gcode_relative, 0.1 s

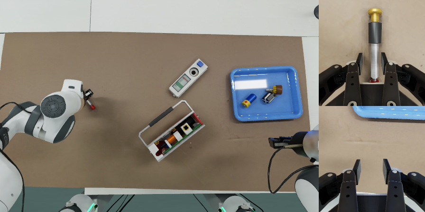R 388 -439 221, 0 0 -100, 10 -100 0, 38. L 565 366 25, 21 16 -96, 63 -78 1, 36. Camera 440 -9 867, 11 1 -99, 1 -100 0

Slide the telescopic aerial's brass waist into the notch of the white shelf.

T1 G91 G1 X0.0 Y0.0 Z0.0 A0.0 B0.0 C0.0 S38.6
T2 G91 G1 X0.3 Y0.4 Z0.1 A0.0 B0.0 C0.0 S36.4
